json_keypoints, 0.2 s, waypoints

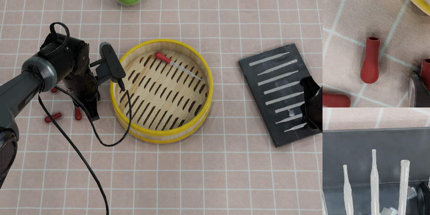R 252 -293 24, 0 1 -100, -96 -27 0, 5. L 322 174 12, -2 1 -100, -93 -37 2, 10. Camera -14 6 865, 35 1 -94, -3 -100 -2
{"right": {"points": [252.3, -293.8, 143.8, 264.5, -289.5, 23.8, 240.1, -296.4, 23.8]}, "left": {"points": [325.0, 172.9, 132.3, 308.3, 168.6, 12.6, 336.2, 179.8, 12.1]}}

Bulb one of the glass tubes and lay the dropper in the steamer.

{"right": {"points": [250.4, -293.8, 162.5, 259.3, -290.2, 42.5, 240.1, -295.7, 42.5]}, "left": {"points": [325.1, 175.3, 150.5, 312.8, 171.8, 30.7, 331.3, 179.4, 30.3]}}
